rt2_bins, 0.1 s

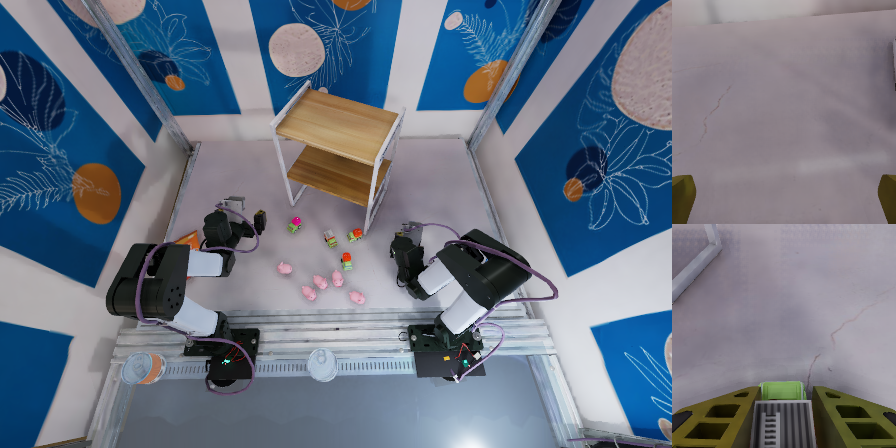R 310 -241 30, 88 -17 -44, -19 -98 1, 25. L 384 283 87, 92 -10 -37, -12 -99 -2, 93. Camera -110 -12 850, 50 0 -87, -2 -100 -1

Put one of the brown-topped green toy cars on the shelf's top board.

0 125 128 134 126 130 126 237 128 128 128 128 128 128 0
